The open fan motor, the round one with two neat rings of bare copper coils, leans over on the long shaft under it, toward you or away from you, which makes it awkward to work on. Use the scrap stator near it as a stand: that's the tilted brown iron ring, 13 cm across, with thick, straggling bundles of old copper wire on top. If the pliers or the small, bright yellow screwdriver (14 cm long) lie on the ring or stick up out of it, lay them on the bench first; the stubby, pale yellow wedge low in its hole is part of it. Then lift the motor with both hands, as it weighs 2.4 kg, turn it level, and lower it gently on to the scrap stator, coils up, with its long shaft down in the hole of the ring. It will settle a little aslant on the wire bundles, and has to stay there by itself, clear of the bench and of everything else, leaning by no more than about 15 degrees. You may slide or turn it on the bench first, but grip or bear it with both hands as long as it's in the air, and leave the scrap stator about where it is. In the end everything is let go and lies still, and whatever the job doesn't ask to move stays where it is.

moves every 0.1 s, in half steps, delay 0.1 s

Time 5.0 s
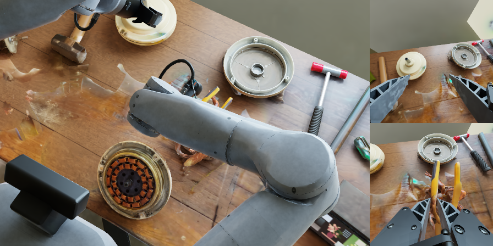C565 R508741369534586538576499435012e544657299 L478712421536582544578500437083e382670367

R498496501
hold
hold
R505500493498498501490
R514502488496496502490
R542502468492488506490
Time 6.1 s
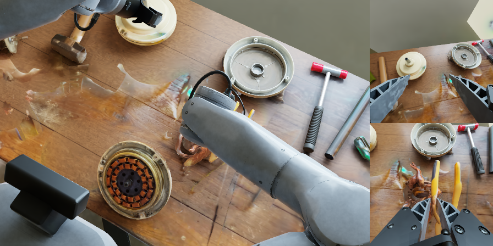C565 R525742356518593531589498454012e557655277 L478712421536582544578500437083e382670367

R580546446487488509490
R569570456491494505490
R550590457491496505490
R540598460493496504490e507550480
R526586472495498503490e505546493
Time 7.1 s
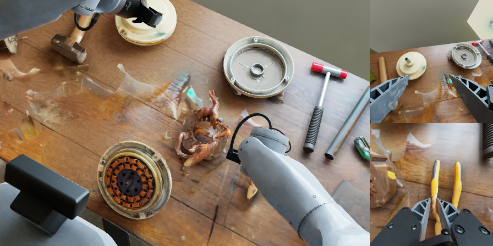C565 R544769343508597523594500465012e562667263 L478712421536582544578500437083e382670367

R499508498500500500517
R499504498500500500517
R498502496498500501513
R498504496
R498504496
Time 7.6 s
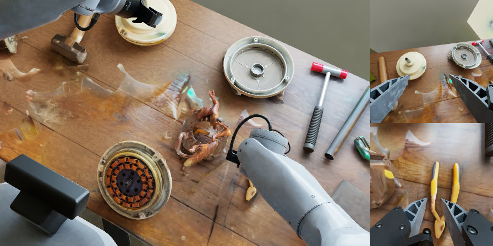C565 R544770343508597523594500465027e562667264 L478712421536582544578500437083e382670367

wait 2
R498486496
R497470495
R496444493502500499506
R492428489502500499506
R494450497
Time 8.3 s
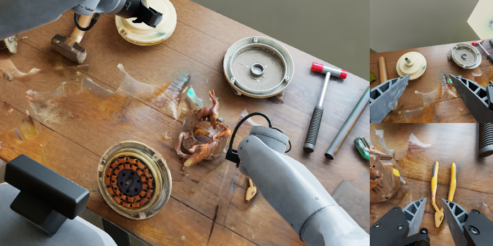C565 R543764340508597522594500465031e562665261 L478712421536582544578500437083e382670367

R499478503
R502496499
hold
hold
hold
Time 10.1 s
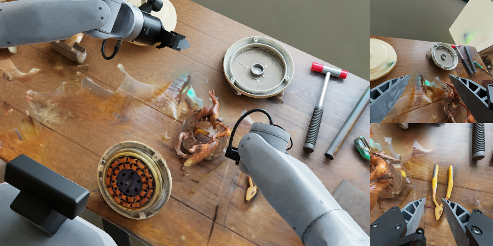C565 R542759340508597523594500465033e562664258 L497727409561575526571464439083e384667368

L528534489492500472500e508484502
L519528497496500472500e507484501
L512524501501502472500e507484501
L502516504505504472500e507482501
L490512507508504473500e504482500
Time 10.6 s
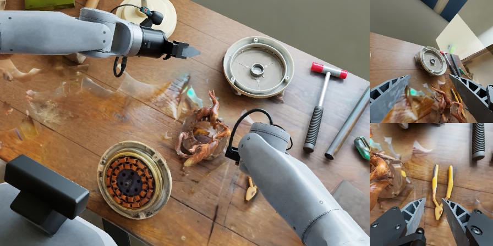C565 R542759340508597523594500465033e562664258 L504733407580556522556444439083e386663368

L480506509511506474500e504482500
L472502506515508476500e504482500
L461498503518510479500e504480498
L453494498521512480500e504480498
L447492494522514481500e504480498
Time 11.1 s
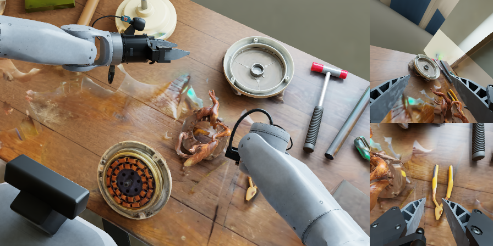C565 R542759340508597523594500465033e562664258 L499731407593531521536441428083e387659368

L443492487522516486500e504482498
L440492482523516488500e501482497
L439490479524518489500e501482497
L438494474523518492500e501484497
L441496475520518496500e501484497
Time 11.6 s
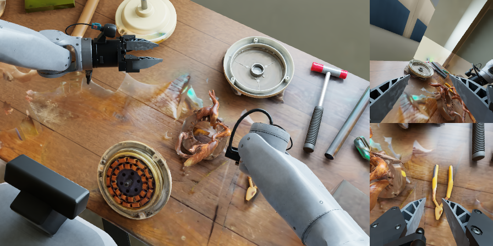C565 R542759340508597523594500465033e562664258 L484728402598514510516453413083e387654367

L442498472519518497500e501486497
L448498476517516498500e501486497
L454502477514514501500e501488497
L463500481512510501500e499490498
L472500486509508500500e499494498
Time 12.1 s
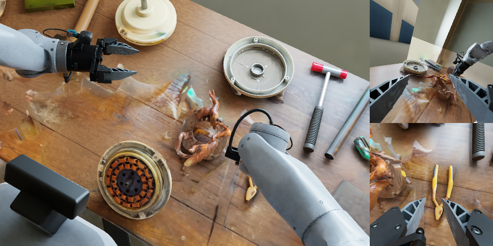C565 R542759340508597523594500465033e562664258 L472727395599511497501467406083e388651367

L484502491504506500500e500496500
L495500498e502498499
hold
hold
hold
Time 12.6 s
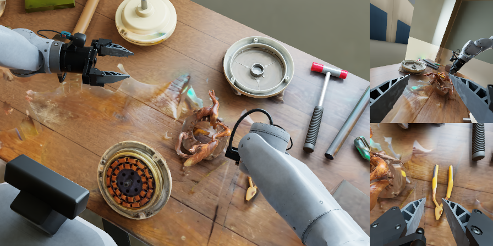C565 R542759340508597523594500465033e562664257 L469727393599511494498469405083e387650366

hold
R490498494506498506500 L495502496499500503500
R481496485512494509500 L492506489497500504500
R464496467522492520500 L477516465489504508489
R450496454530488530500 L462524446482508512489
R447496440532488535500 L450532432476510515482e468492488
R447494440533488537500 L446534425475510516487e468494488
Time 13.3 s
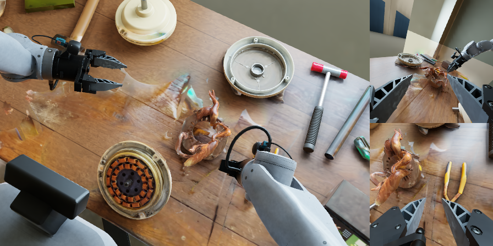C565 R533757335490591541595521477033e562666241 L463731385598517489496461408070e386648365

R446496438533490537506 L443534424473508517482
R449496439532490535506 L444534421473508517488
R445498441531488536505 L448538421475508516486
R443498444531488536500 L454542418476508515491
R435504455532488535500 L463552415480508513494
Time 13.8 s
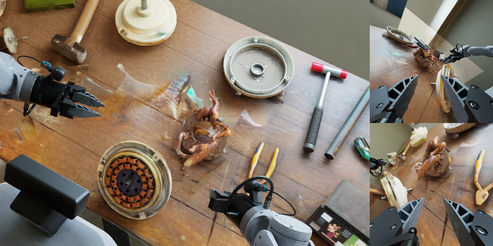C565 R519754323460568561586551500039e554670218 L451739368594526477496443418047e382647364

R424508464532486535500 L471558413482508512500
R415512469529484532500 L478556421482506509500
R412514472528484530500 L482550428484504509500
R431512481519486524500 L491532453491504505500
R449514482510488515500 L496516472495502503500
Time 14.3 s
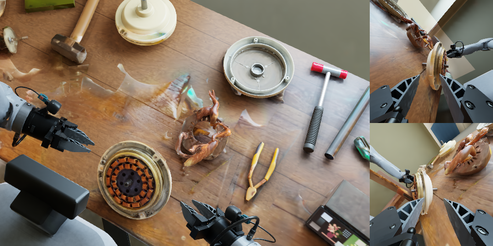C565 R499753316436529571565570531040e558672226 L443753348589531468498430428041e384654366

R475508491506494508500 L501506488
R490508494 L501502493e492502498
R499504498e497504495 Le489500497
Re497504490
R501502497
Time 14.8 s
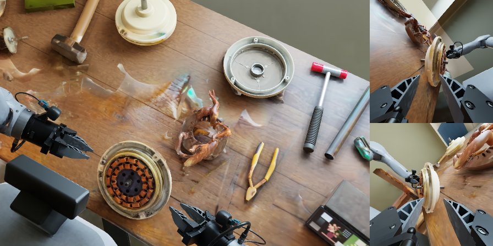C565 R494754315432522569560571536040e560675233 L443755346589532467499429429041e384656367

R501504497
hold
hold
hold
hold
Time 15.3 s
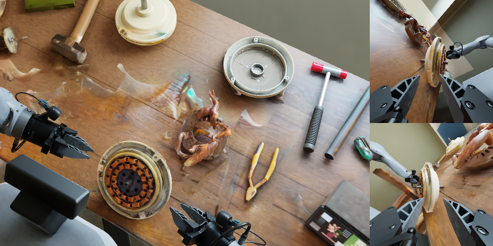C565 R495754314432522570560572536040e560676232 L443754346589532467499429429041e384656366

hold
R490502507 L511504494
R482502517497498499500 L520510487
R483500516 L514506488
R485498515 L512506489
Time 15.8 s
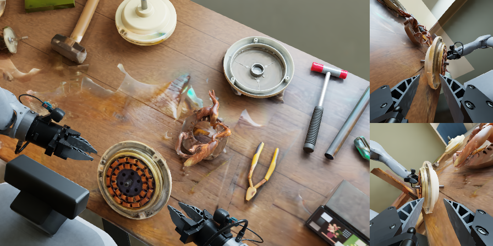C565 R493755316432524569560572535040e560676233 L445755345589532467499430429041e385657367

R485502515 L516508491
R483502516 L518506491
R484502513 L514506492e495506498
R489500508 L511504494e490506499
R492500506501500502496 L509502495498498501495
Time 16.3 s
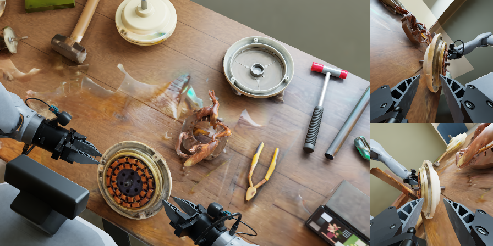C565 R490756319431524569560572535040e561678238 L449757343589532466499429429041e386658367

R492500506 L509504495498498501495
R492502506 L509504495
R493502508 L509504495
R493502508 L507504496
R496502505500500500464 L504502498500500500464
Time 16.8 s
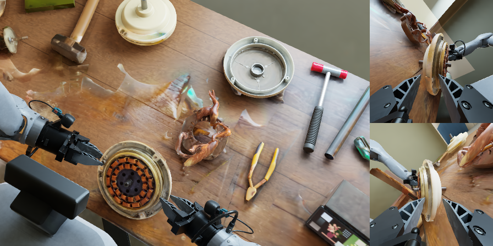C565 R488756321431523569559572536036e561679240 L451757342589532467499429430037e386659368

R499500503500500500464 L502502499500500500464
R501500502500502500479 L500500500500500500478
R501500502500502500485 L500502500500500500485
R501500502500500500485 L500502500500500500485
R501500502500500500485 L500502500500500500485
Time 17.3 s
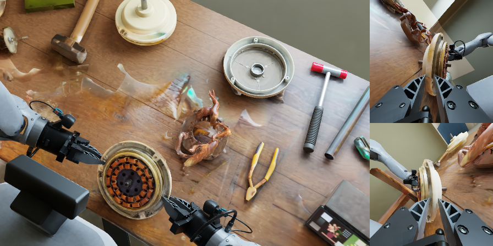C565 R488756321431523569559572536016e561679240 L451757342589532467499429430017e386659368

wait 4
R501496502 L500498500
R501492502 L500494500
R501478502496500502490 L502480499496500502490
R501464502493500504490 L502466499493500504490
R506452506488502511490 L505454504484500509490
R506448508479502516490 L507450505475500513490
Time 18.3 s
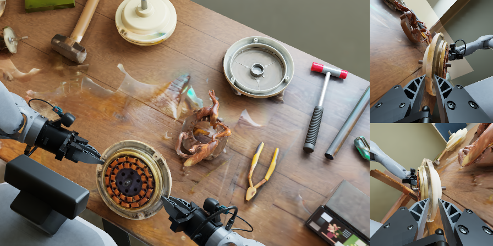C565 R488753320430526567558576530016e561677237 L451754341587534466503425434017e386655367

R507446510475500518490 L508448507473500512490
R508446511476500519490 L507450505471500513490
R508446511476502519490 L507450505472500515490
R508444511475502518490 L507450505472502515490
R508444511475500518490 L507448505472502515490
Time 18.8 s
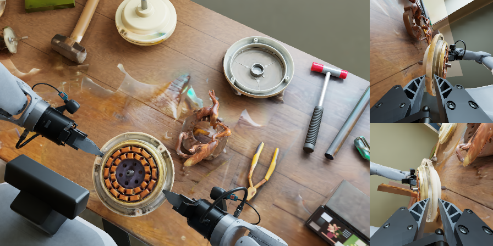C565 R489744321426532559544590507017e559672229 L452744342582537456517412456017e390643365

R508444511476500519490 L507448505470500516490
R508448511478500519490 L506452503472500515490
R508450511479502516490 L506456503474500512490
R506462511488502511490 L505468504483500507490
R503472510497500506490 L502478504490500503490
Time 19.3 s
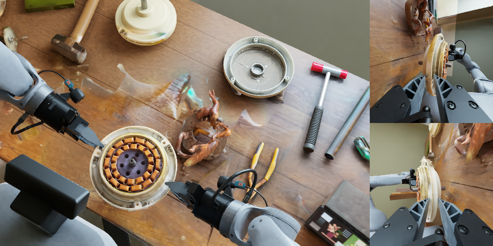C565 R490735321421534551530594484017e558670226 L453734342577537447530407479017e395635362

R502480508 L501486502
R502484508 L501490502e489498497
R501486506 L501492502e487500498
R501488506 L501494502
R501488506 L502494504
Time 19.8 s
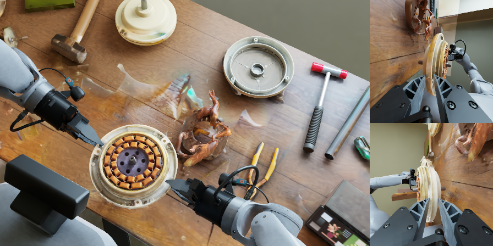C565 R490733322420534550529594482017e558670225 L453733342576537446532407482017e395634362

R501488506 L502494504
R501488506 L502494504
R500490504 L501494502
R499492503 L500496500
R499494503
R499496503
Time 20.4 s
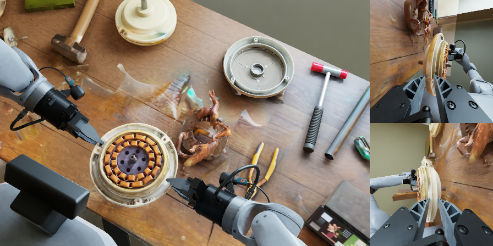C565 R491732322420533550528594483016e558670225 L453732343576536446531407482017e395634362

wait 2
R506496506 L509498504
R513494511 L515496510
R539488531 L540488528
R559484546 L560484545
R574482558 L576480557
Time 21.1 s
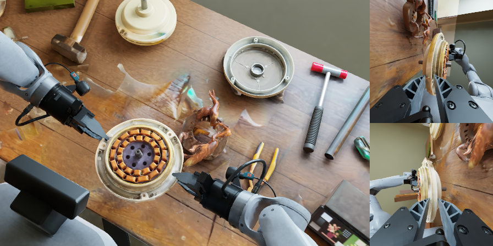C565 R496730326420532550527595483016e559669228 L458730346576536446532407483017e397634362

R576484561 L579482558503500501490
R579488562502498499490 L581486561
R580494564 L582492560e537520510
R579500562 L582498560e539528513
R580504564 L581500561
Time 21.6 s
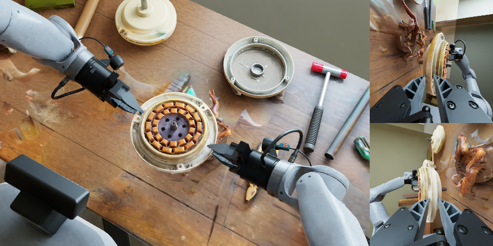C565 R515726341419531550527595484016e562668241 L477727361576537447532407482017e407637364

R571516557 L573512556
R564526552 L567522548
R544540535 L548538533
R531546524495500496490 L533548523500500496490
R515544510494500492490 L519554510495500491490
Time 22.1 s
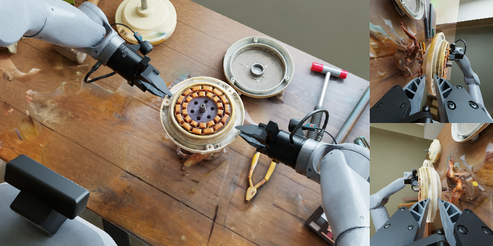C565 R530731353420532550528595484016e563670256 L492732372576536447532407482017e417648367

R507538505492500489490 L511554503493498488490
R503530501491500487490e499480514 L508548498492498486490e486580512
R503522501491500484490e499472512 L509542500491500484490e482584509
R504512503494500485490 L511528503492498486490
R504508503496500488490 L509520504494496489490
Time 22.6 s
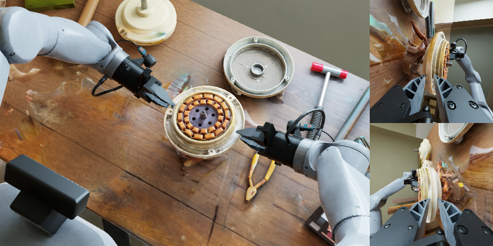C565 R531739354423543548537590478016e562668261 L493745373579526444523404487017e417666370

R500508500497500495490 L508514502498498492490
R500508500 L508510502499498494490
R502508499498500496490e499486514 L508504502e482524501
R502506499e497482515 L508502502e478520501
L509498504
